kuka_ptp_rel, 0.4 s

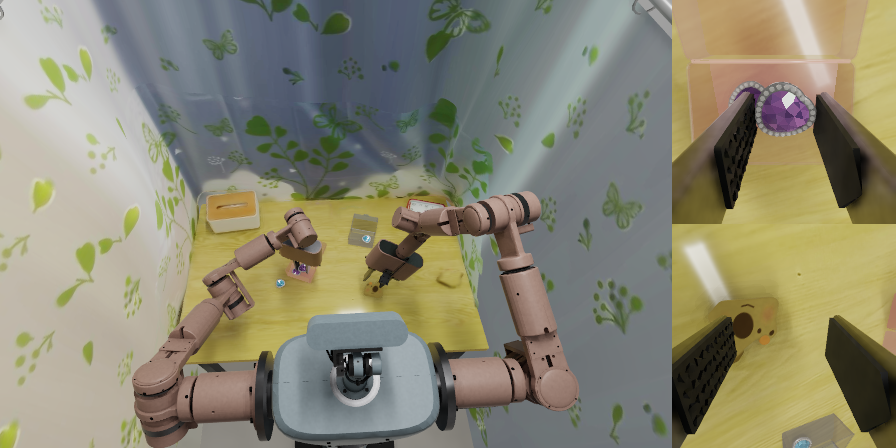R joints 26 102 101 81 -148 -33 5, 393 -114 98, -2 37 -93, 29 89 35, 52. L joints -141 -99 152 -73 -41 104 -43, 478 127 46, 0 0 -100, -38 -92 0, 33. Camera -145 39 1278, 55 -3 -84, -5 -100 0

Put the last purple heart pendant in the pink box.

L: PTP_REL {A1 2.66, A2 -1.03, A3 -2.51, A4 0.09, A5 4.10, A6 0.32, A7 2.02}
L: GRIP(47.9)
